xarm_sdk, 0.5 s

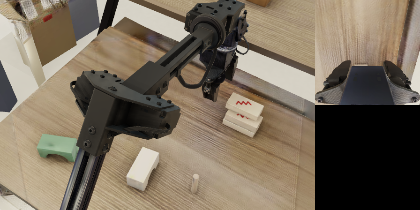R 449 9 68, 2 -1 -100, 100 2 2, 50. Camera -4 -161 591, 52 35 -78, 55 -83 0
arm.set_servo_cartesian([448.9, 9.2, 68.0, 178.8, 0.5, 91.3])
arm.set_gripper_position(837)

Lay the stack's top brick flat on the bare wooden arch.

arm.set_servo_cartesian([448.3, 4.8, 64.3, 179.4, 0.4, 91.5])
arm.set_gripper_position(850)
